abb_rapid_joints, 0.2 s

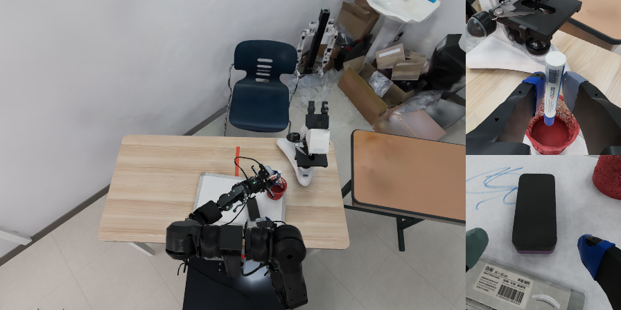R joints -34 10 -17 89 4 -8 22, 189 -94 73, 86 20 -47, 23 -97 0, 79. L joints -32 1 54 72 -22 -5 13, 350 -173 235, 54 -80 -25, -83 -56 0, 14. Camera -166 -7 1316, 49 3 -87, 6 -100 0
T_ROB_R: MoveAbsJ [-34.1,10.1,-16.9,88.5,3.9,-8.5,21.8], vmax, fine, tool0;
T_ROB_R: g_MoveTo 79.1;
T_ROB_L: MoveAbsJ [-31.6,1.2,53.6,72.1,-22.2,-4.6,12.5], vmax, fine, tool0;
T_ROB_L: g_MoveTo 14.2;

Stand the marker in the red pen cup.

T_ROB_R: g_MoveTo 78.4;
T_ROB_L: MoveAbsJ [-31.2,2.0,55.3,64.8,-20.9,-5.3,5.9], vmax, fine, tool0;
T_ROB_L: g_MoveTo 0.0;
